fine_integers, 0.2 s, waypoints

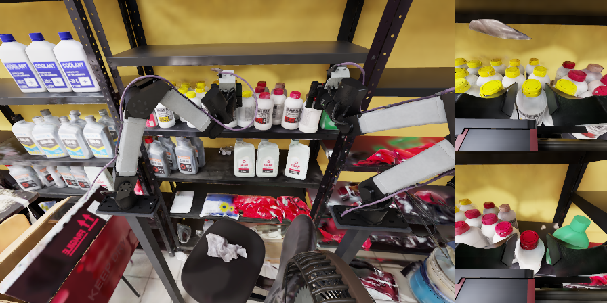R 366 -283 155, 99 8 15, 9 -100 0, 69. L 402 72 151, 96 2 29, 2 -100 1, 64. Camera -416 -8 443, 80 9 -59, 9 -100 -3
36644,-28260,15466,-20083,-880,-23311,6859,40152,7156,15106,-18696,-333,-25147,6405

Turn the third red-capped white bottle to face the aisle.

35991,-26676,15881,-18217,-3677,-21722,6887,40152,7156,15106,-18696,-333,-25147,6358
